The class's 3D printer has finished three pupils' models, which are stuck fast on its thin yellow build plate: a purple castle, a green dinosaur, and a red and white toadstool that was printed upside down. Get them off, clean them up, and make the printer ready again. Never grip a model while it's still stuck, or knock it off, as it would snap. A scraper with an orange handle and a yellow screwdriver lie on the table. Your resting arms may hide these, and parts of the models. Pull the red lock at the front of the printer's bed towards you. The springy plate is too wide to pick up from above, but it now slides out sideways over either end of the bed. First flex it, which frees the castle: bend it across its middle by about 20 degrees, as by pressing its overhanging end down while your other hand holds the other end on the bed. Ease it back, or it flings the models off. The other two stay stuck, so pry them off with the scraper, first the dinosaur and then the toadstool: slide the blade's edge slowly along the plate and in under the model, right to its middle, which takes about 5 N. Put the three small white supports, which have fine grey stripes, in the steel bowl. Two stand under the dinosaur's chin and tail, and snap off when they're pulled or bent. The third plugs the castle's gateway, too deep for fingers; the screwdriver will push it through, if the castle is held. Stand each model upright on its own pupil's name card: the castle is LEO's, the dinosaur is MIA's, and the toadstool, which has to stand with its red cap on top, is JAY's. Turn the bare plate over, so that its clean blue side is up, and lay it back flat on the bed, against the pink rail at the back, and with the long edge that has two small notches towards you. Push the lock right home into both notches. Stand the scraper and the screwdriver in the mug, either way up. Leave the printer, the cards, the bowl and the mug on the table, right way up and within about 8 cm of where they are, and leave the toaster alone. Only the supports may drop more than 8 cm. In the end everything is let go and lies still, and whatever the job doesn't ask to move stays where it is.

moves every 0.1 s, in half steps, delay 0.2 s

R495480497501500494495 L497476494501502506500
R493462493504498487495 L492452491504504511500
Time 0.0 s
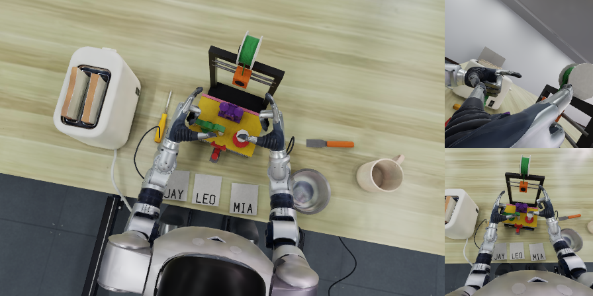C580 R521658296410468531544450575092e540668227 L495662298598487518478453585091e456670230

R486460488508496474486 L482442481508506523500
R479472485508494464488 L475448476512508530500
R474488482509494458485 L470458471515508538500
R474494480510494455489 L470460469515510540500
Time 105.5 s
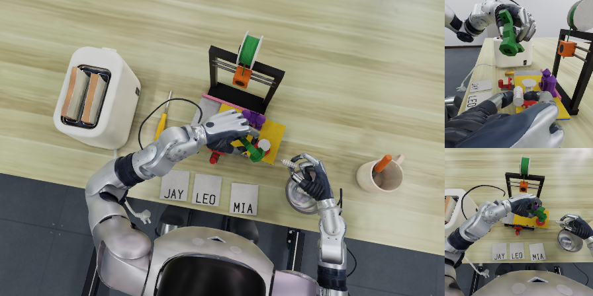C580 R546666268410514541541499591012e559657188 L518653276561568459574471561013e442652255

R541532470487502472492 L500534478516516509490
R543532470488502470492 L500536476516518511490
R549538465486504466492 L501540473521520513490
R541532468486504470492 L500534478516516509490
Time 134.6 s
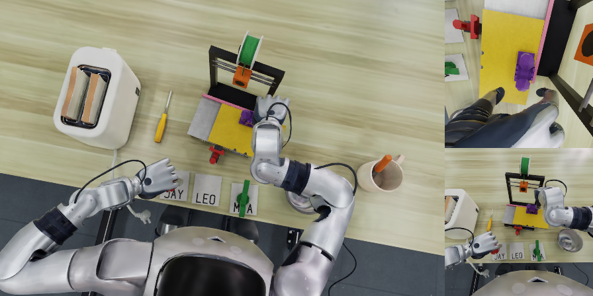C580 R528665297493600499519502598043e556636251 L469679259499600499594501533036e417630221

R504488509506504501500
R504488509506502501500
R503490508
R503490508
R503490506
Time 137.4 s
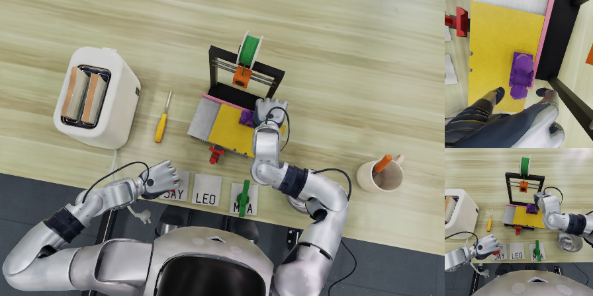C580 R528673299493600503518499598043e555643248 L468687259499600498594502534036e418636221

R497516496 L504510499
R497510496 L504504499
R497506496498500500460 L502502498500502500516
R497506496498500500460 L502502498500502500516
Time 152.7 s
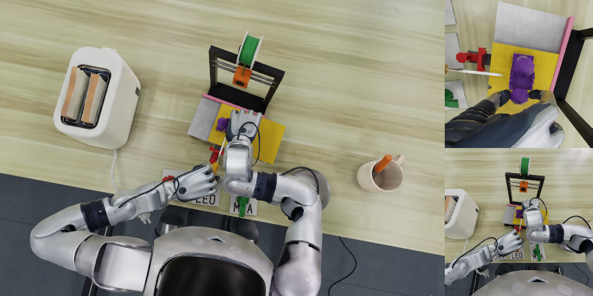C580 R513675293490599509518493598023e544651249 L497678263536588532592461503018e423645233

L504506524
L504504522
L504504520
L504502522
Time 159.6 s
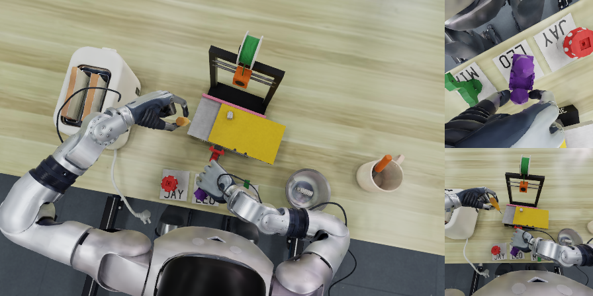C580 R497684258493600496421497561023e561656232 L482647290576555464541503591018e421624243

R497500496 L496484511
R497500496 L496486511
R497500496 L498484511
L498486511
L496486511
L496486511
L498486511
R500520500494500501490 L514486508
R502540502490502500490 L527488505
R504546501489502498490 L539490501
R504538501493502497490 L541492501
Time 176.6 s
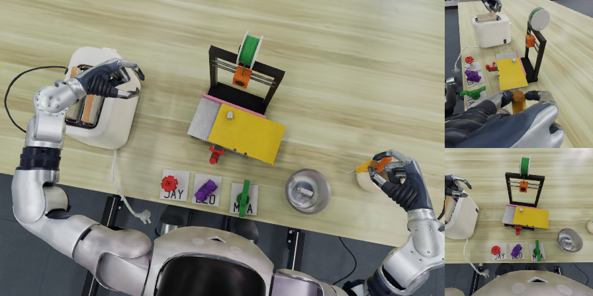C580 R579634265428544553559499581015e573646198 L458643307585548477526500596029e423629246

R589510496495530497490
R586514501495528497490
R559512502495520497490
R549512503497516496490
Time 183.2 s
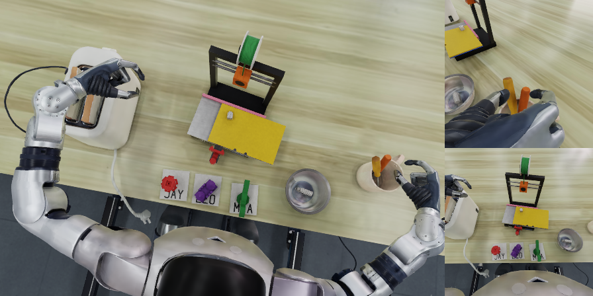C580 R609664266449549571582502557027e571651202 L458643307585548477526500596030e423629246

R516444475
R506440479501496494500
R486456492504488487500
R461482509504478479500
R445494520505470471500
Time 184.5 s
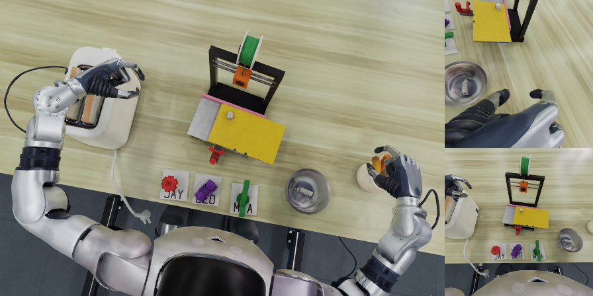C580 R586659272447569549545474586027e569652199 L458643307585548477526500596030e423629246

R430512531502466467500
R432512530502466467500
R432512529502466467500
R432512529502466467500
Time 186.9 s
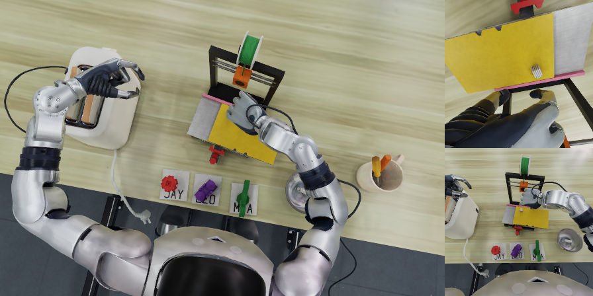C580 R517671300510597521416497554027e558647244 L458643307585548477526500596030e423629246

R473494517504488491500
R478494514504490491500
R478492514503490493500
R478492514503492493500
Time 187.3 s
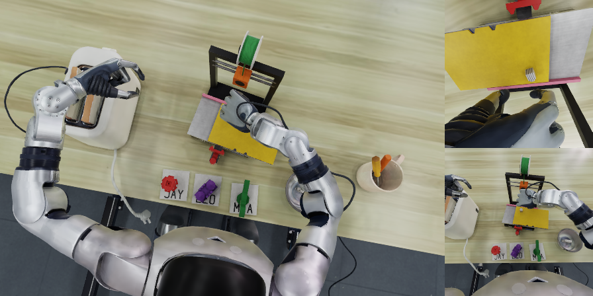C580 R513672301515597521413502549027e555645248 L458643307585548477526500596030e423629246

R478492514505492493500
R480492514505492495500
R486490511504496497500
R491488508
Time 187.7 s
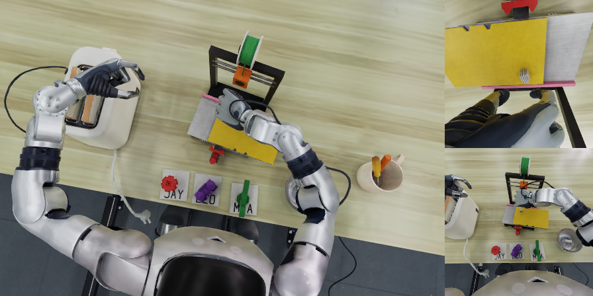C580 R510673303518596522410507544027e552644250 L458643307585548477526500596030e423629246

R491486508
R491486508
R491486508
R491486508
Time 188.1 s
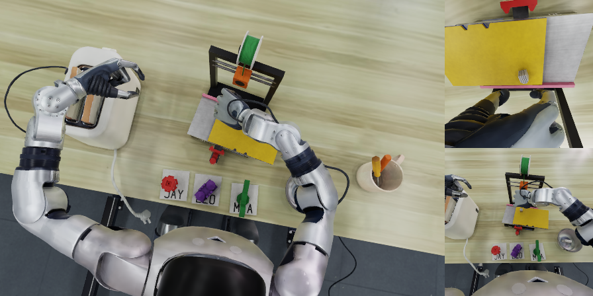C580 R510673303519596522410508544027e552643251 L458643307585548477526500596030e423629246

R491486508
R491486508
R493488505
R494492503
R496494503
R498496502
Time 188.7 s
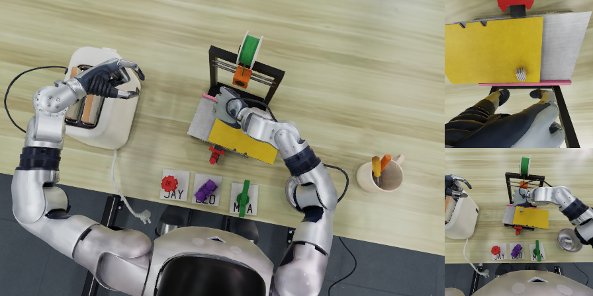C580 R509672304518595523410507543028e551643251 L458643307585548477526500596030e423629246

R498496502
R498496502
R498496502
R498496502
R498496502
hold
R498516502
R498532502502502500500
R502544500
R504534497
R502526500500502498500
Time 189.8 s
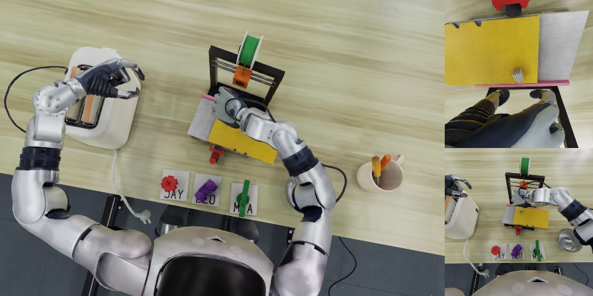C580 R509675304518595524410506544028e551644251 L458643307585548477526500596030e423629246

R500526498
R502528498
R504526497
R502518498
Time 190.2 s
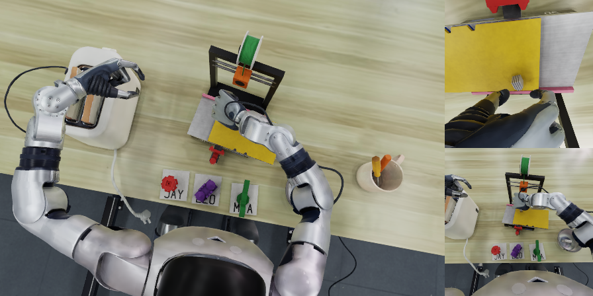C580 R509679304518595524411506545028e550645250 L458643307585548477526500596030e423629246

R502520498
R499522496
R501524496
R501518496
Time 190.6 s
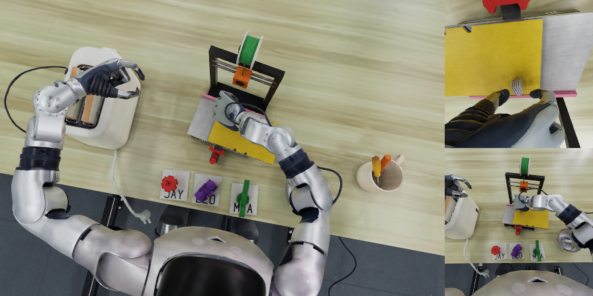C580 R509681304518595524411506545028e550646250 L458643307585548477526500596030e423629246

R502512498
R499508496498502498471
R499508496498502498471
R501506496500500498489
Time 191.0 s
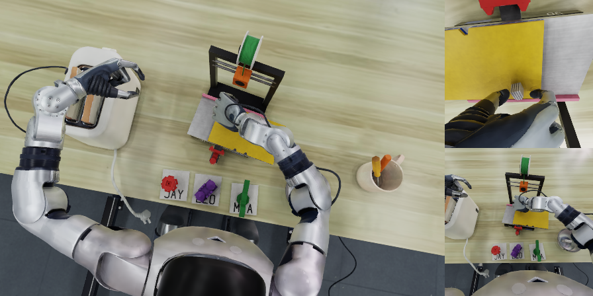C580 R509683304518595524411506545014e550647250 L458643307585548477526500596030e423629246

R499506496500500500489
R499506496500500500489
R499506496
R499506496
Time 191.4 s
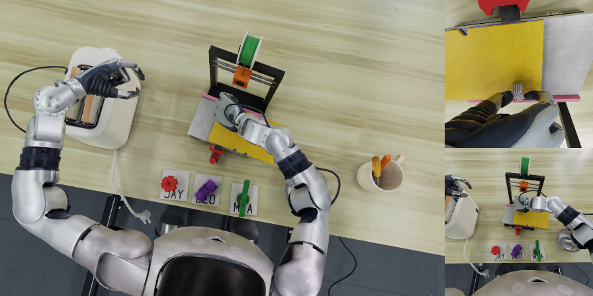C580 R509683304519595524411506546014e549647249 L458643307585548477526500596030e423629246

R499506496
R499506496
R499506496
R499506496
R499506496
R499506496
R501506496
R501506496
R501506496
R501504496
R501506496
R501474496
R501442496
R517436481496504503490
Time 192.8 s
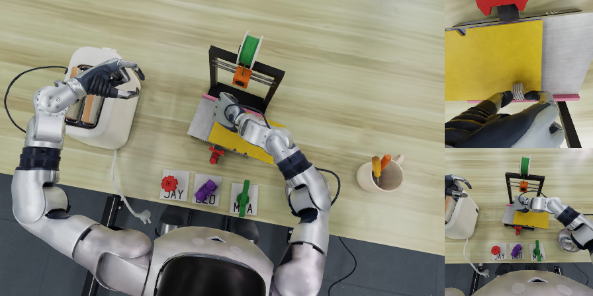C580 R509683304519595525411506546014e550647249 L458643307585548477526500596030e423629246

R529440470498508511490
R543468456496512513490
R546484449496514513490
R550492450498516513490
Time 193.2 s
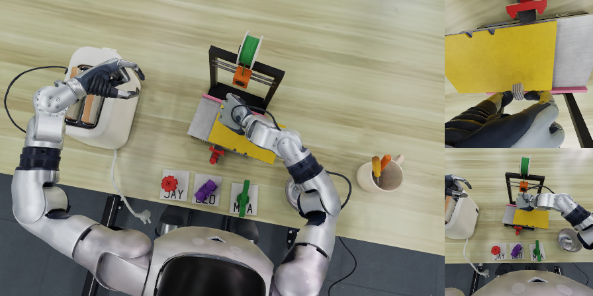C580 R515676298519596519413508549014e556647245 L458643307585548477526500596030e423629246

R550490452500516512490
R550492452500516512490
R550492452498516513490
R552494452498516511490
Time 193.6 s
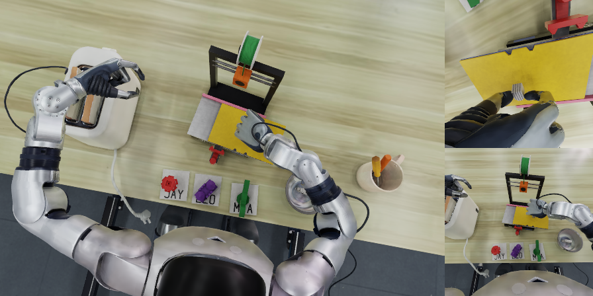C580 R525678288516598513419506558014e565650234 L458643307585548477526500596030e423629246

R552494452500516512490
R554494452500516512490
R534488476501510508490
R532490476501510508490
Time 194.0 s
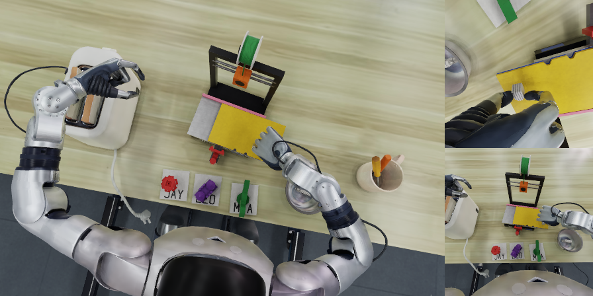C580 R536681277512599507425504566014e571649221 L458643307585548477526500596030e423629246

R543496466500514510490
R558502451498518511490
R557496455500518510490
R557496457502516510490
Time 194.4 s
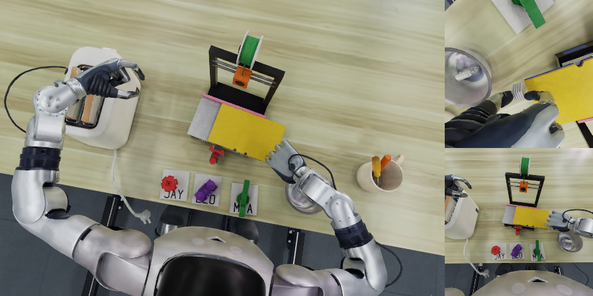C580 R543682269508600503430504571014e574644211 L458643307585548477526500596030e423629246

R554496462501516508490
R539492479503512506490
R534492486503510504490
R534494486503510504490
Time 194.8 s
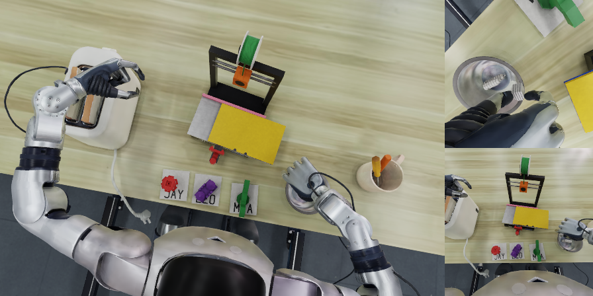C580 R552684260504600500436502577014e576638201 L458643307585548477526500596030e423629246

R535498481501510504490
R530496486501508504490
R525496491500506502490
R521496492
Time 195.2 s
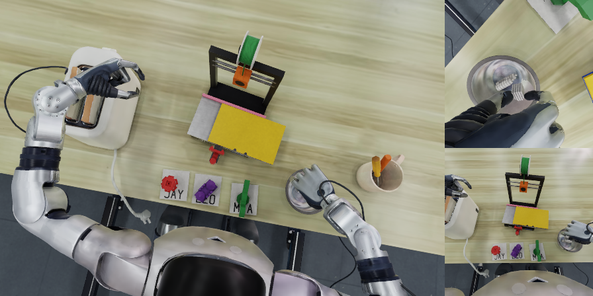C580 R556684256501600499440501580014e576634197 L458643307585548477526500596030e423629246

R519496493500506500490
R521498492500506500490
R521498492500506500490
R521498492
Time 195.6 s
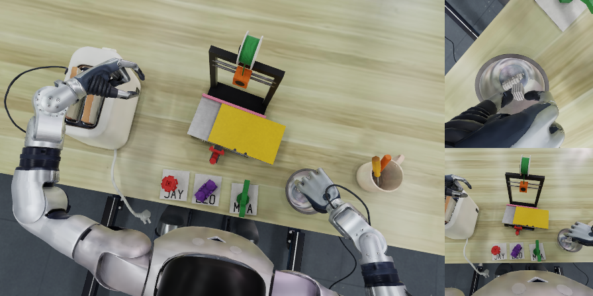C580 R558684255500600499441501581014e576633196 L458643307585548477526500596030e423629246

R516496497
R513496502
R509496503
R508498501
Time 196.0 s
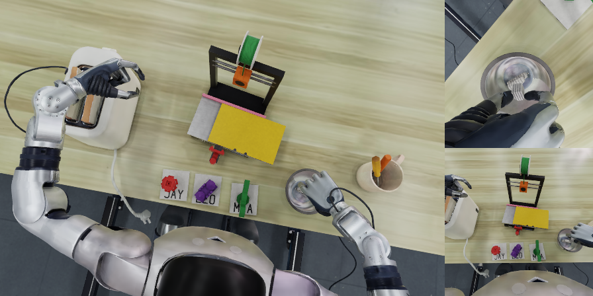C580 R560684253499600499443500582014e576632194 L458643307585548477526500596030e423629246

R509498503
R507498503
R506498501
R506498501
R506498501
R506498501
R506498501
R506498501
R506498501
R504498501
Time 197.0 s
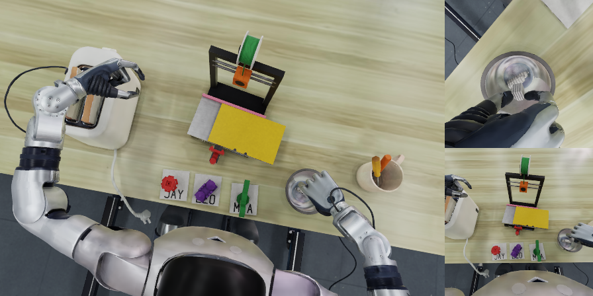C580 R560684253499600499443500582014e576632195 L458643307585548477526500596030e423629246

hold
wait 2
R502514500
R502528500
R502540500
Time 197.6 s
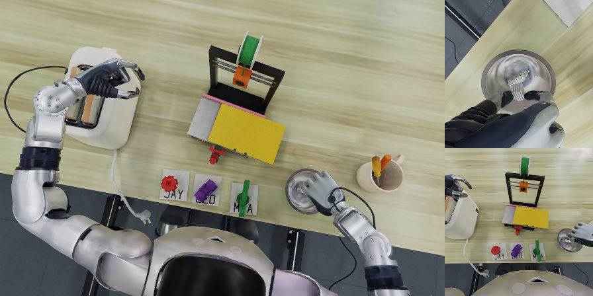C580 R561684254500600499443501582014e576632195 L458643307585548477526500596030e423629246

R499544496
R499530496
R499516494
R500506498498500500517
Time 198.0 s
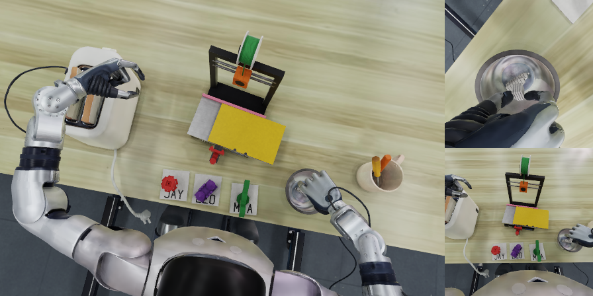C580 R561690254499600499443500583014e575636195 L458643307585548477526500596030e423629246

R498502500500500500517
R498502500500500500510
hold
R496502499
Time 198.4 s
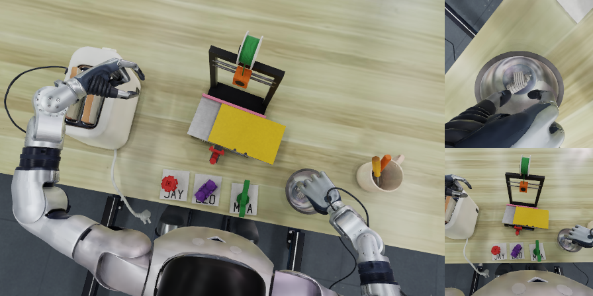C580 R562691254500600499444501583023e575636195 L458643307585548477526500596030e423629246

R496502499
R496502499
R498502498
R498472500
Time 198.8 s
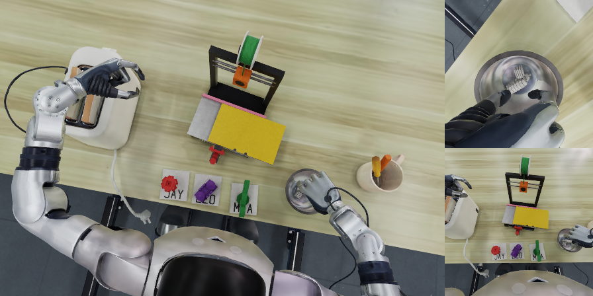C580 R561691254500600499444501583023e575636195 L458643307585548477526500596030e423629246

R496444501502498502500
R488440514511494504506
R481450530524490508506
R474472537532484508508
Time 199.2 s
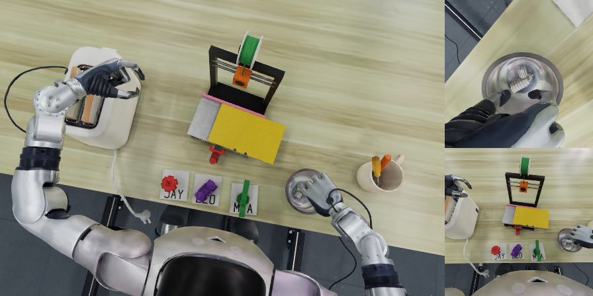C580 R561685253500600499442501582025e575633195 L458643307585548477526500596030e423629246

R470486538534482508506
R468498538534480508508
R470504534532480508507
R471506532534478506508
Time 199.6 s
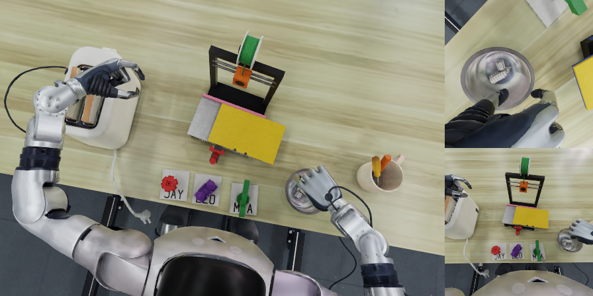C580 R555681260493598519435481574033e575636196 L458643307585548477526500596030e423629246

R471506532534478506507
R471506532534478506509
R470506534534480506507
R473506531532480506508
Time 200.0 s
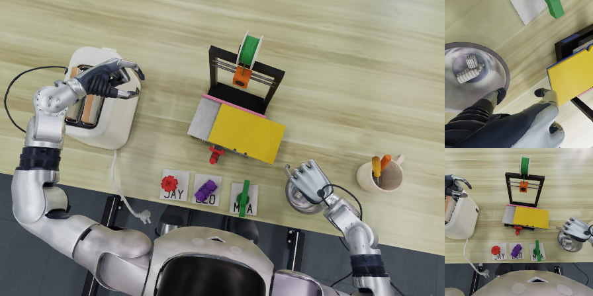C580 R550681267484591539428462559041e573644199 L458643307585548477526500596030e423629246

R476506527527484505506
R481506520521486502500
R488504512513492502500
R490500512511492502507
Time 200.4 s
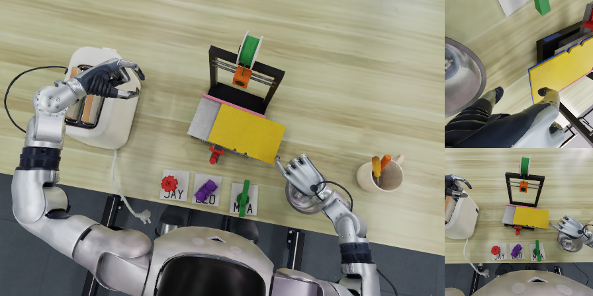C580 R545682272476582552425450544047e571650203 L458643307585548477526500596030e423629246

R490500512511492502507
R488498514513492502500
R488500512513492502500
R488500512513492504500
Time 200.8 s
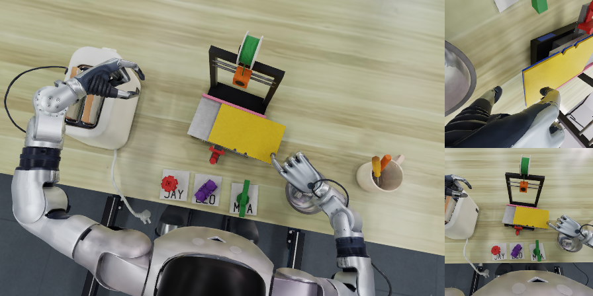C580 R544683274473578556424447537051e570652205 L458643307585548477526500596030e423629246

R490500512513492504500
R493500507508496501500
R497498505
R496496503
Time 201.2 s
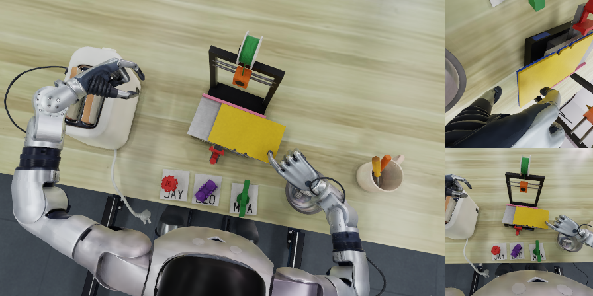C580 R542683276469574560424443531051e569654207 L458643307585548477526500596030e423629246

R496496503
R496496501
R496496501
R496496503
R496498501
R496498501
R496498503
R496498501
R496496501
R496496503
R483508507
R470520512
R464522515
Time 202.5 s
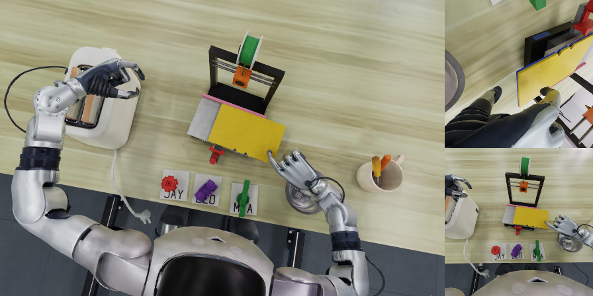C580 R541683276469574560424443531051e568655208 L458643307585548477526500596031e423629246

R466518512
R466510512
R464506515e499502518
R475500511e503496516
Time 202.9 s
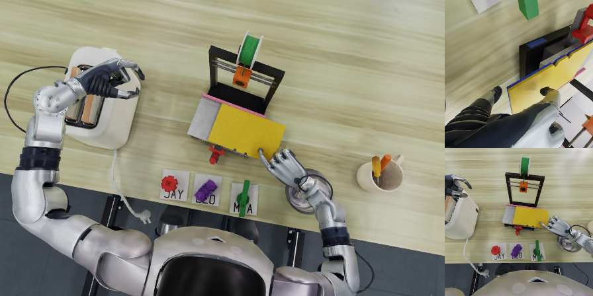C580 R535687278469574560424443531051e566657209 L458643307585548477526500596031e423629246

R485496505
R492496501
R494494501
R494492501500498502490
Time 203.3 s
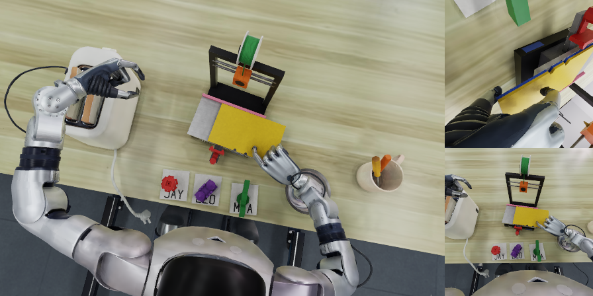C580 R533688279470574560423444531051e566658211 L458643307585548477526500596031e423629246

R494488503500498502490
R494486501500498502484
R494484503502498502489
R494468503503498504488
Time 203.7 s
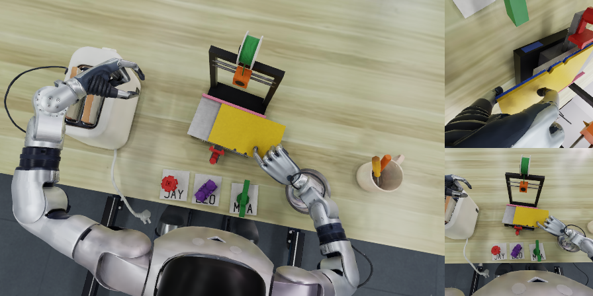C580 R533687279470575559423444531037e566657211 L458643307585548477526500596031e423629246

R494456503503498504491
R491444504502500502490e520474500
R487442504502500502493e520474500
R479436506501498504491
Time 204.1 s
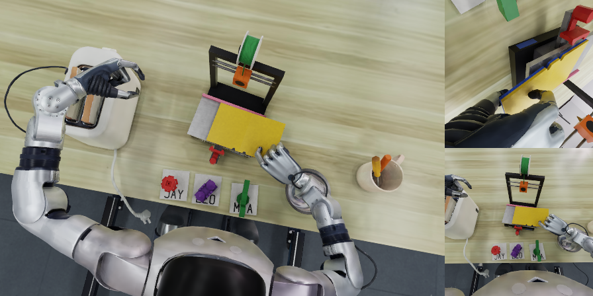C580 R533682279470574560423444531020e568655211 L458643307585548477526500596031e423629246

R475436507501498504493
R473432509500498500491
R471432509500498498492
R475426509496498487492
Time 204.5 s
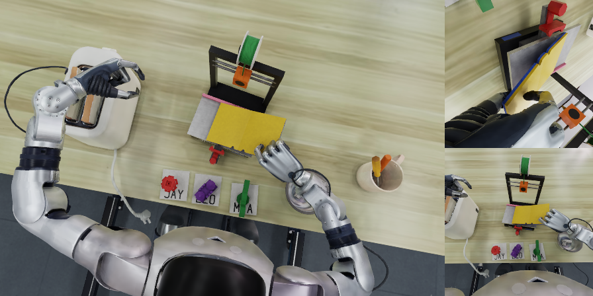C580 R530672280470575559423444531012e571651212 L458643307585548477526500596031e423629246

R481424507491500475492
R484426503488500466493
R486432501487498462493
R488442500485498460494
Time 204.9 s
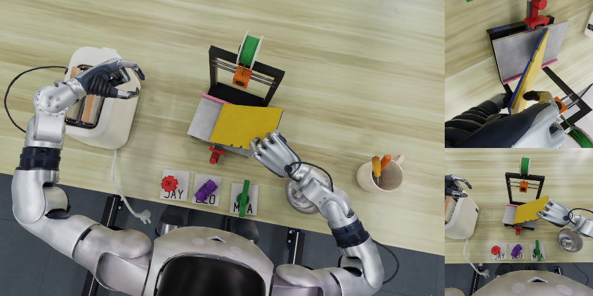C580 R526660282482581556416458533010e574645217 L458643307585548477526500596031e423629246

R488452500485500460494
R487466496481500461494
R489472496481500461494
R489476498479500461494
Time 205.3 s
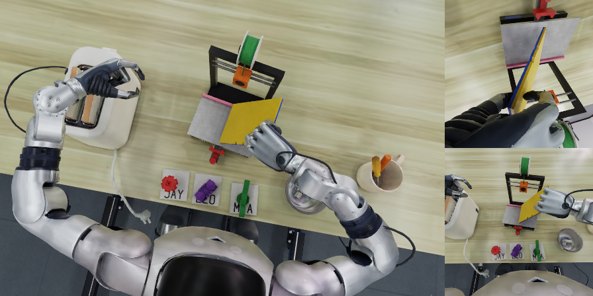C580 R525650283504587550408484535010e574636227 L458643307585548477526500596031e423629246

R490482502478500459494
R487488504480502459494
R485492505480502459494
R483496507483504460494
